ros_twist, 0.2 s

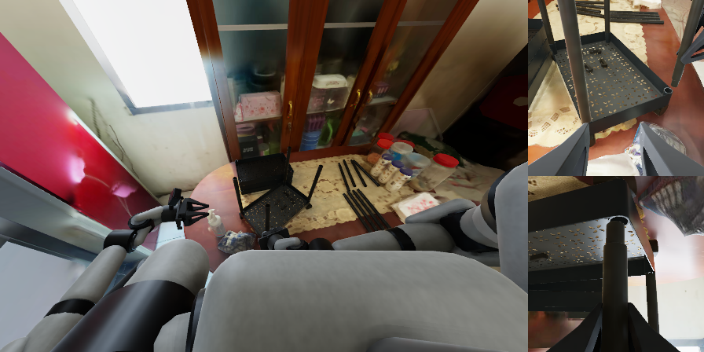R 297 49 143, 64 27 -71, -39 92 0, 15. L 357 280 206, 27 -93 -25, -96 -28 1, 33. Base. Camera 65 60 691, 70 1 -72, 1 -100 0

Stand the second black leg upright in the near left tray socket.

right_twist: {linear: {x: 0.017, y: 0.002, z: -0.024}, angular: {x: -0.03, y: -0.03, z: 0.04}}
right_gripper: {position: 0.000}
left_twist: {linear: {x: 0.000, y: 0.000, z: 0.000}, angular: {x: 0.00, y: 0.00, z: 0.00}}
left_gripper: {position: 0.034}
cmd_vel: {linear: {x: 0.000, y: 0.000}, angular: {z: 0.00}}
